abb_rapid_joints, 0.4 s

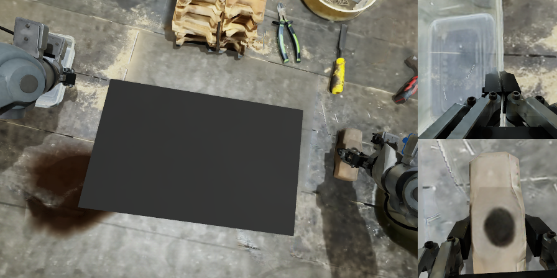R joints -31 44 -43 65 86 -21 19, 494 -364 26, 41 -2 -91, -3 -100 1, 52. L joints 28 -44 42 -66 -84 26 -31, 523 412 57, 41 21 -89, 7 -98 -20, 2. Camera 292 64 699, 22 -6 -97, 20 -97 10
T_ROB_R: MoveAbsJ [-31.3,44.1,-43.1,64.7,86.4,-20.5,19.1], vmax, fine, tool0;
T_ROB_R: g_MoveTo 52.3;
T_ROB_L: MoveAbsJ [28.0,-43.6,41.6,-65.7,-84.2,25.8,-30.8], vmax, fine, tool0;
T_ROB_L: g_MoveTo 1.6;

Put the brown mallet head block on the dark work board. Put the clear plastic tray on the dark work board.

T_ROB_R: MoveAbsJ [-30.8,43.3,-42.6,66.1,86.6,-20.4,19.5], vmax, fine, tool0;
T_ROB_R: g_MoveTo 11.3;
T_ROB_L: MoveAbsJ [25.9,-41.5,43.9,-68.6,-86.9,25.8,-32.4], vmax, fine, tool0;
T_ROB_L: g_MoveTo 0.0;
